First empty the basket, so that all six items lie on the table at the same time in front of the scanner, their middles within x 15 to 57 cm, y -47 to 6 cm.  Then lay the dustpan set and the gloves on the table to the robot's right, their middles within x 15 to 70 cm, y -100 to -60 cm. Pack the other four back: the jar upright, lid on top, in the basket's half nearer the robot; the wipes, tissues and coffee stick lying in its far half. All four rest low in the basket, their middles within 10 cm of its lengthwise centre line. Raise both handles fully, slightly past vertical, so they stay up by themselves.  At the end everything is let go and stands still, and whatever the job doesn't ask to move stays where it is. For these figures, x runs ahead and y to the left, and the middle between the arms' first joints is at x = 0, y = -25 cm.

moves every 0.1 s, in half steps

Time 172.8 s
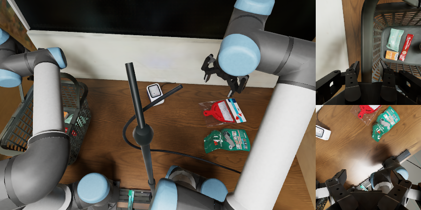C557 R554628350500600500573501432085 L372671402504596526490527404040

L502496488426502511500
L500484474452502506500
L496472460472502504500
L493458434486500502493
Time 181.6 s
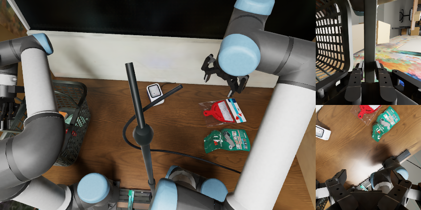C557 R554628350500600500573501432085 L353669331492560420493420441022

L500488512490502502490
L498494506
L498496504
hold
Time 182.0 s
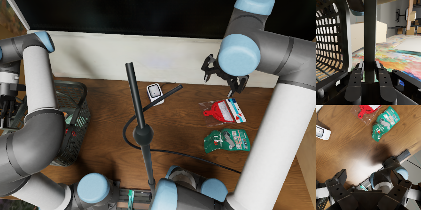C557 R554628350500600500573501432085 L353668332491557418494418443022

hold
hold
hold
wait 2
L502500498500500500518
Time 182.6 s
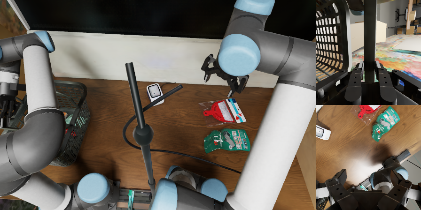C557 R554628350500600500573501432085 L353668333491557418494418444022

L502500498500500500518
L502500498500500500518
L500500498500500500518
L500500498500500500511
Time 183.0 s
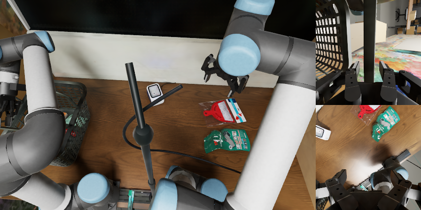C557 R554628350500600500573501432085 L353668332491557418494418443040

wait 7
L500502500512500498500
L500504500524500498500
L500506500556500494500
L500510500582498491500
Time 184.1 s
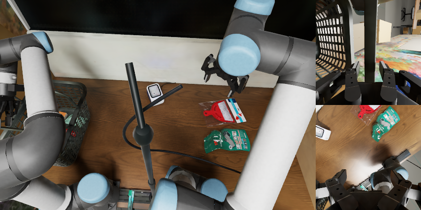C557 R554628350500600500573501432085 L353668332491565424493424435040

L500510500610498487500
L500510502628500485500
L500508504626500487500
L500504504618502489500
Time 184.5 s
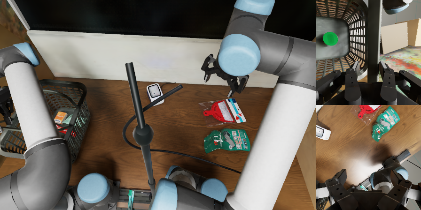C557 R554628350500600500573501432085 L353670332497593463490463408040

L500500504594502493500
L500498504572502495500
L500484520546500498500
L502472538526500498500
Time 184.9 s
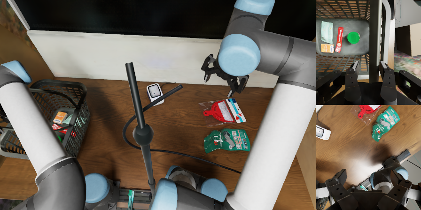C557 R554628350500600500573501432085 L353670333500600495489495401040

L507458566514500498493
L509448588506500500493
L513448608504500500488
L515452620502500500488
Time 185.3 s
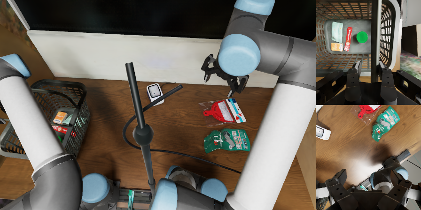C557 R554628350500600500573501432085 L354665342500600499489499401033

L515464618502500500491
L515474614500500500491
L513486598
L511492584
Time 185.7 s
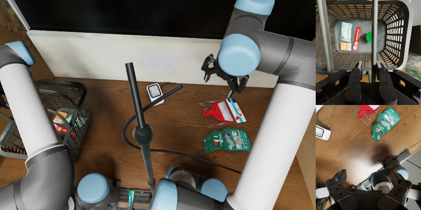C557 R554628350500600500573501432085 L355662355500600499489499401024

L509498566
L506500552
L504500536
L502500524
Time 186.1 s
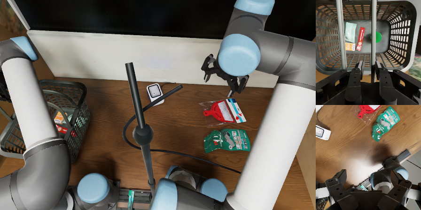C557 R554628350500600500573501432085 L356662361500600499489499401024

L500500516
L500498510
L500498506
hold
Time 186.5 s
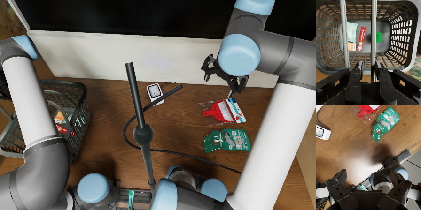C557 R554628350500600500573501432085 L356662363500600499489499401024

hold
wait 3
L500486498
L500472496
L500434494
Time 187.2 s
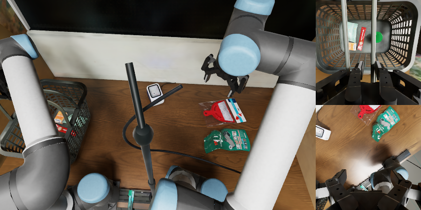C557 R554628350500600500573501432085 L356660363499600499489499401024

L500402492
L500386494
L500378494
L500398494500500498540
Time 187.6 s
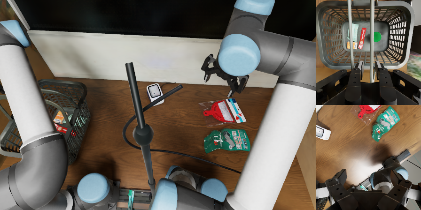C557 R554628350500600500573501432085 L356647362499600500489500401024

L500420496500500498540
L500448496500500498540
L498470496500500500540
L498484496500500500540
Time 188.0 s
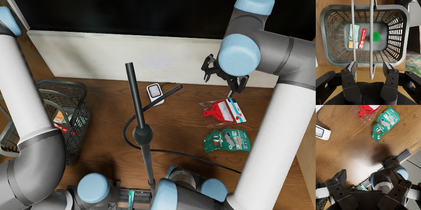C557 R554628350500600500573501432085 L356640362500600500489500401059

L498494496500500500532
L498498496498500500521
L498500496498500500520
L498502496498500500507
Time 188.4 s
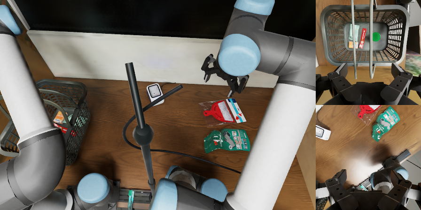C557 R554628350500600500573501432085 L356639362500600500489500401085

hold
hold
hold
hold
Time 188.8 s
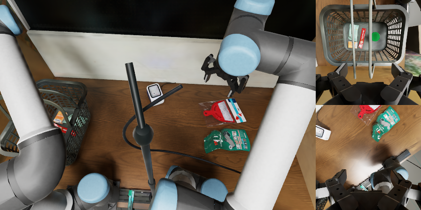C557 R554628350500600500573501432085 L356639362500600499489499401085

hold
hold
hold
hold
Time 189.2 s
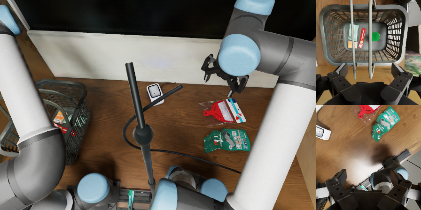C557 R554628350500600500573501432085 L356639362500600499489499401085

hold
hold
hold
hold
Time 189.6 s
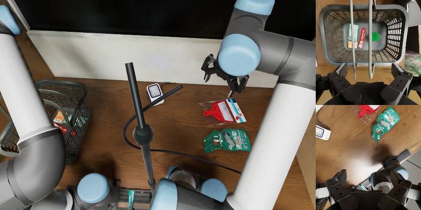C557 R554628350500600500573501432085 L356639362500600499489499401085

done
